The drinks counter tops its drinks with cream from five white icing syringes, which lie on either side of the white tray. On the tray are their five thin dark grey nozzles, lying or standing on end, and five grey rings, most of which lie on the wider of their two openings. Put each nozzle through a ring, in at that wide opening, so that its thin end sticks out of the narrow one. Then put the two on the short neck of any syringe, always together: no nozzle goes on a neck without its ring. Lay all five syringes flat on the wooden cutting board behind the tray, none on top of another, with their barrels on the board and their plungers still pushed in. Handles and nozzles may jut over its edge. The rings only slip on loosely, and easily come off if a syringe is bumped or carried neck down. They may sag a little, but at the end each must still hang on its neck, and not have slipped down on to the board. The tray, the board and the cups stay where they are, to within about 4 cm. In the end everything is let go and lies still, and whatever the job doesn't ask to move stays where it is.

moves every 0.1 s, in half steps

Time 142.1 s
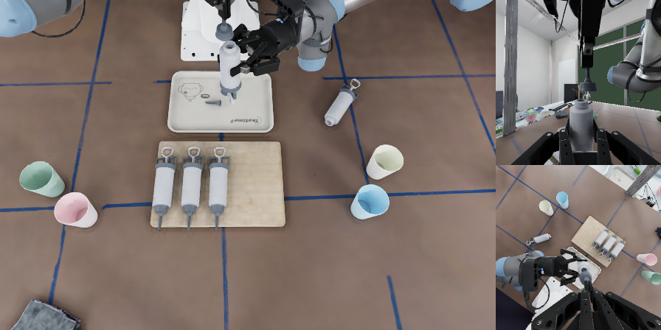C566 R492605372500600500421500439006 L491633368421499438438500579044

hold
hold
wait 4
R505508496
R510518492
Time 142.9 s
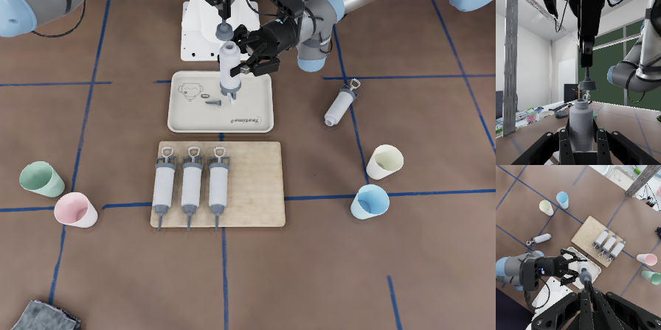C566 R492605372500600500421500439006 L491634368421499438438500579044

R516528489
R518536485
R513540489
R508542491
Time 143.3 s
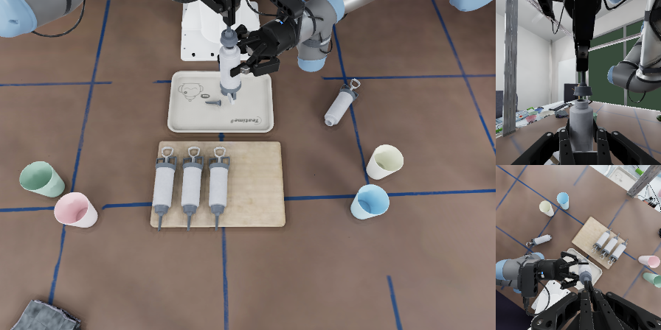C566 R495608370500600500421500439006 L491634368421499438438500579044

R507538492
R508534491
R507526500
R505518508
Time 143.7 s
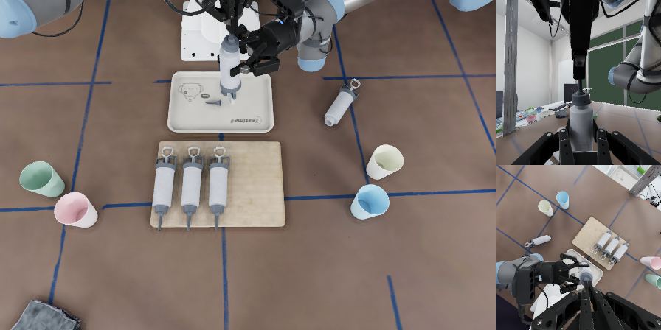C566 R496612370500600500421500439006 L491634368421499438438500579044

R497514510
R485510510
R482508499
R483506490
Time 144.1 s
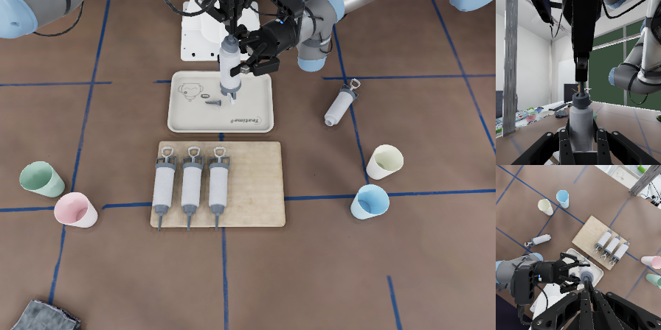C566 R495613371500600500421500439006 L491634368421499439439500579044

R493506484
R502504480
R511504490
R513504501
